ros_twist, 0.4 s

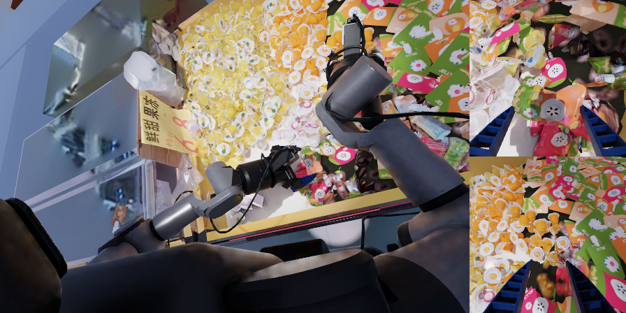R 496 -364 213, 70 -22 -68, -33 -94 -4, 51. L 301 -147 108, 18 -68 -71, -97 -25 -1, 90. Camera 75 -272 853, 37 41 -84, -17 -86 -49

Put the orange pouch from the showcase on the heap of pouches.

right_twist: {linear: {x: 0.000, y: 0.000, z: 0.000}, angular: {x: 0.00, y: 0.00, z: 0.00}}
right_gripper: {position: 0.052}
left_twist: {linear: {x: 0.006, y: -0.036, z: -0.095}, angular: {x: -0.01, y: 0.00, z: 0.00}}
left_gripper: {position: 0.084}
